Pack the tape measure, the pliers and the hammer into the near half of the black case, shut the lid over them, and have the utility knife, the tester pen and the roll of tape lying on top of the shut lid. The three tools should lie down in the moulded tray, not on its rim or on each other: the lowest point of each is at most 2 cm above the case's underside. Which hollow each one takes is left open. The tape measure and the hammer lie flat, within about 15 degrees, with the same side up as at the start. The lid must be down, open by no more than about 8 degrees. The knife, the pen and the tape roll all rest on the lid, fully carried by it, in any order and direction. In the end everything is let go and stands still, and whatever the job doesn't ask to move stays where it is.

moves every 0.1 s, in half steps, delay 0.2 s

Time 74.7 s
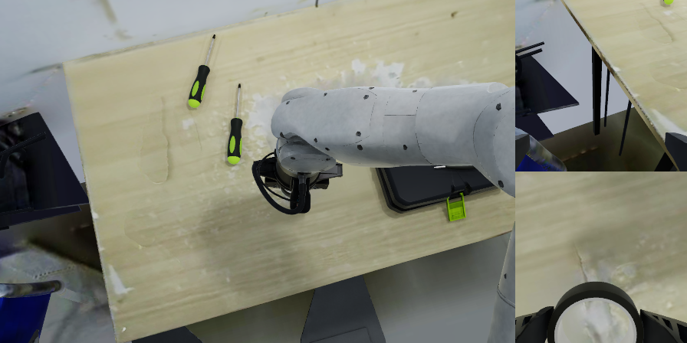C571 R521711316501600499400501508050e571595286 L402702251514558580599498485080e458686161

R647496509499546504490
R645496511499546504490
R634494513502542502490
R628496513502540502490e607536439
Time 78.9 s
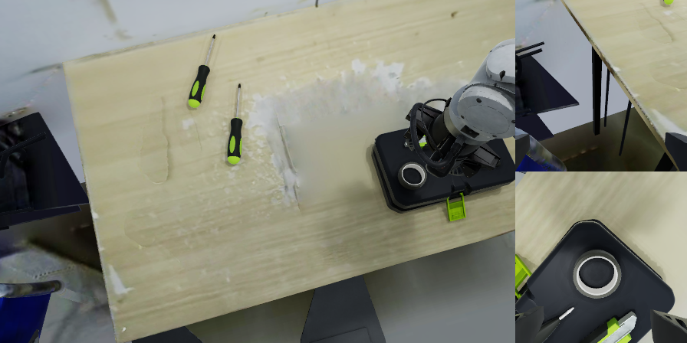C571 R573694321500600500419500559062e615598261 L402702251514558580599498485080e458686161

hold
hold
hold
hold
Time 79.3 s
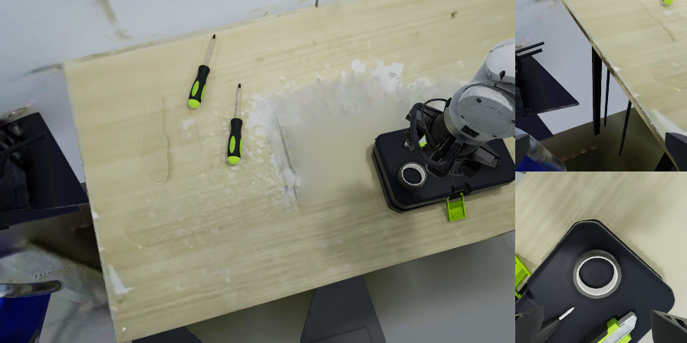C571 R573694321500600500419500559062e615598261 L402702251514558580599498485080e458686161

done
